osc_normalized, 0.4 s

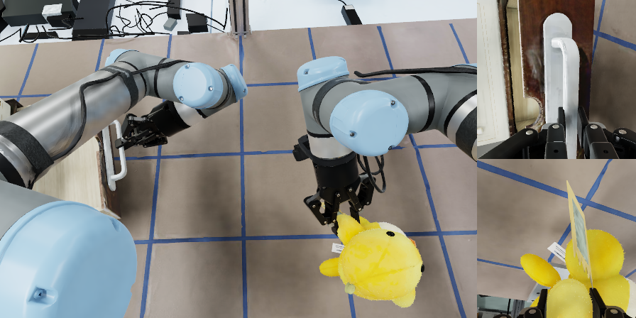R 305 -209 171, -60 -23 -77, 36 -93 0, 43. L 516 272 159, -23 90 -38, 10 -36 -93, 15. Camera 175 -24 784, 42 3 -91, -2 -100 -5

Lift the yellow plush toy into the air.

[0.164, 0.206, 0.185, 0.005, -0.004, -0.597, 0.92, 0.014, -0.053, 0.001, 0.000, 0.000, 0.000, 1.00]
